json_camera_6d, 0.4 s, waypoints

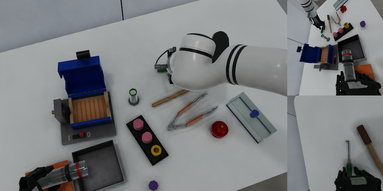R 80 -79 754, -2 -4 100, 5 100 4, 24. L -209 188 574, 25 -27 93, 24 95 21, 34. Camera 679, 0 -40 -92
{"right": {"position": [0.080, -0.079, 0.754], "rotation": [0.998, -0.055, 0.015, 0.054, 0.998, 0.045], "gripper": 0.024}, "left": {"position": [-0.209, 0.188, 0.574], "rotation": [0.937, -0.174, -0.303, 0.245, 0.946, 0.214], "gripper": 0.034}}

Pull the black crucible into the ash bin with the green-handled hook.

{"right": {"position": [0.079, -0.080, 0.758], "rotation": [0.999, -0.049, 0.024, 0.048, 0.998, 0.041], "gripper": 0.003}, "left": {"position": [-0.209, 0.189, 0.574], "rotation": [0.937, -0.174, -0.302, 0.245, 0.946, 0.214], "gripper": 0.020}}
